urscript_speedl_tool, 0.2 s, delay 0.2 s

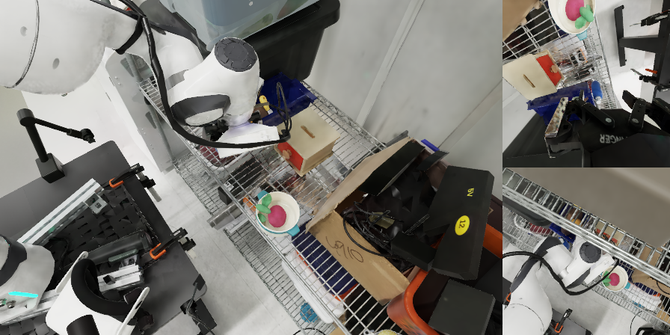R -52 652 476, -8 97 21, -95 0 -32, 88. Camera 855, 0 86 51, 100 0 0

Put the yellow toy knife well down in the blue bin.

speedl(in_tool([0.042, 0.031, -0.010, 0.01, 0.00, -0.02]), a=5)
rq_move(0)
